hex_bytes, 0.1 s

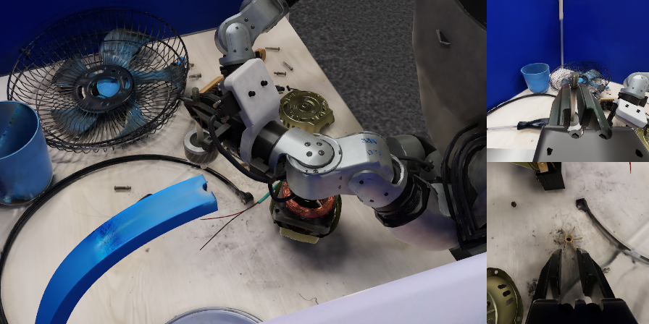R 9 651 596, 13 73 -67, -98 0 -19, 19. L -56 457 492, -75 6 66, 66 -1 75, 8. Camera 668, 0 75 66, 100 0 0

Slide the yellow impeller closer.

7FE7FE806800800800FFF800800800800800800FFF
